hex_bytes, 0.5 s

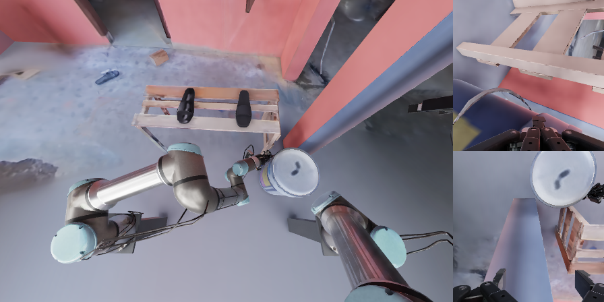R 568 335 265, -1 88 48, -100 -2 2, 86. L 288 882 327, 74 52 42, 32 -83 46, 0. Camera 1178, 0 92 38, 100 1 0

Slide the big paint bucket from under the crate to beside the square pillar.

80080080080080080006A82B88C8D5840740885FFB
